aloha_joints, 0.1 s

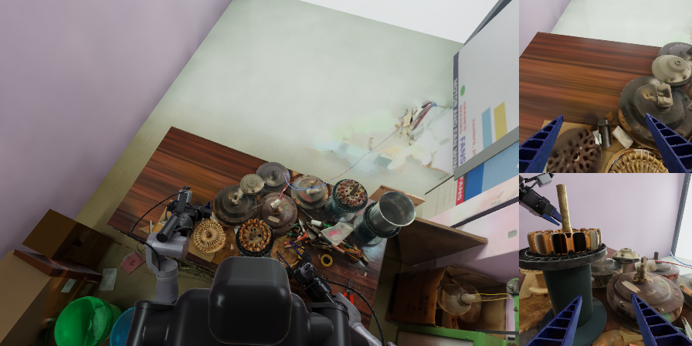R joints 18 -50 36 -103 -15 -40 -83, 275 -145 134, 76 65 4, 65 -76 0, 63. L joints -8 9 7 -137 14 84 92, 439 220 210, 80 -11 -59, -15 -99 -1, 103. Camera 58 -32 1267, 44 0 -90, 3 -100 2
[-0.143, 0.156, 0.114, -2.398, 0.236, 1.461, 1.614, 1.00, 0.317, -0.881, 0.627, -1.796, -0.262, -0.697, -1.453, 0.61]

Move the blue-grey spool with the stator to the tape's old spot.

[-0.143, 0.156, 0.114, -2.398, 0.236, 1.461, 1.614, 1.00, 0.248, -0.915, 0.723, -1.729, -0.210, -0.833, -1.414, 0.62]
